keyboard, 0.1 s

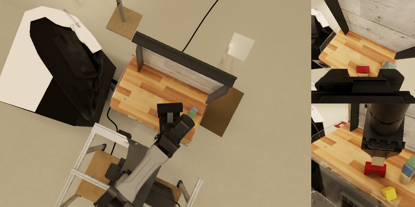R 53 1158 38, -3 82 58, 100 0 5, 26. Camera 1251, 0 100 10, 100 0 0

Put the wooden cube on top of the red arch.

> f4 w7 q1 x26
